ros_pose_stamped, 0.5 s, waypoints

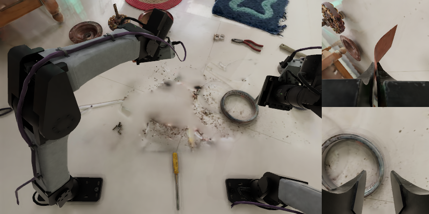R 301 -373 70, 57 -12 -81, -20 -98 0, 41. L 497 114 110, 67 19 -72, -71 -12 -69, 3. Camera 54 8 551, 41 1 -91, 1 -100 0
right_pose: {position: {x: 0.3006, y: -0.3726, z: 0.0701}, orientation: {x: 0.947, y: -0.097, z: 0.306, w: 0.032}}
right_gripper: {position: 0.0413}
left_pose: {position: {x: 0.4970, y: 0.1140, z: 0.1097}, orientation: {x: -0.716, y: 0.589, z: -0.214, w: 0.306}}
left_gripper: {position: 0.0027}

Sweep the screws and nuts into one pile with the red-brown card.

right_pose: {position: {x: 0.3004, y: -0.3726, z: 0.0699}, orientation: {x: 0.945, y: -0.095, z: 0.310, w: 0.033}}
right_gripper: {position: 0.0404}
left_pose: {position: {x: 0.6023, y: 0.0799, z: 0.1147}, orientation: {x: -0.592, y: 0.679, z: -0.312, w: 0.302}}
left_gripper: {position: 0.0000}
